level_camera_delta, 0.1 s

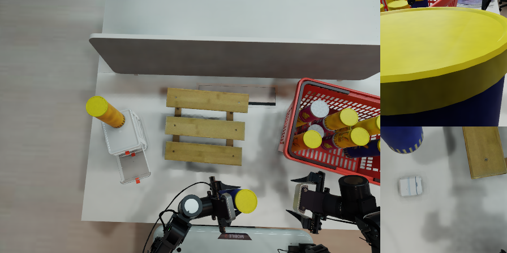R 315 749 -77, -57 81 13, 23 1 97, 87. L 154 784 -90, 96 22 18, 18 0 -98, 67. Camera 1079, -1 98 19, 100 1 0

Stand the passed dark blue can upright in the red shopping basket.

R451501478500475508501 L528517485498512509459
